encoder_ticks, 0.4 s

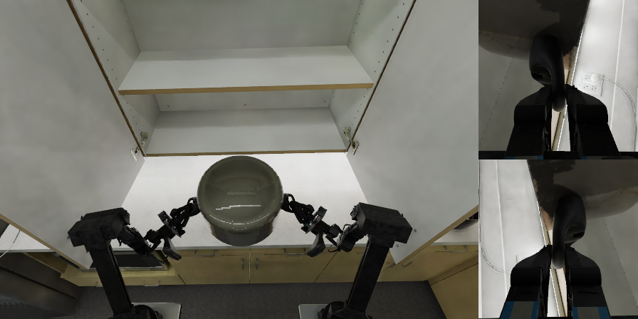R joints -17 28 49 -68 -98 -75, 374 -206 299, 60 78 20, -6 -20 98, 11. L joints 9 28 52 60 -98 77, 376 179 295, 62 -76 20, 4 -22 -97, 11. Camera -90 -21 1077, 67 1 -74, -1 -100 -3
1858,2370,2601,1269,928,1196,11,2155,2366,2640,2733,931,2928,11

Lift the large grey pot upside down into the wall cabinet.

1879,2343,2616,1318,929,1227,0,2147,2328,2647,2699,936,2900,0
